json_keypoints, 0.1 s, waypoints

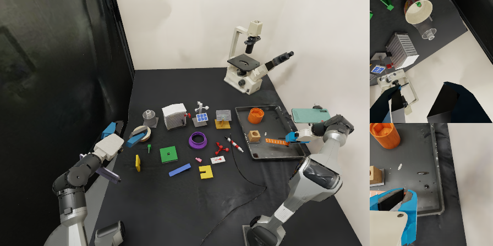R 418 -545 109, 46 0 -89, -12 -99 -6, 8. L 331 261 283, 89 -14 -44, 36 81 46, 103. Camera -112 -6 858, 66 1 -75, 1 -100 -1
{"right": {"points": [362.7, -544.7, 214.8, 420.2, -530.6, 109.5, 416.7, -558.7, 107.6]}, "left": {"points": [225.1, 278.0, 335.8, 353.4, 311.1, 311.2, 309.3, 211.6, 254.1]}}

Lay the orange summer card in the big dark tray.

{"right": {"points": [366.5, -578.6, 179.9, 419.2, -569.3, 72.0, 416.1, -589.9, 70.7]}, "left": {"points": [225.7, 277.1, 329.0, 353.8, 308.3, 300.0, 306.7, 207.2, 246.7]}}
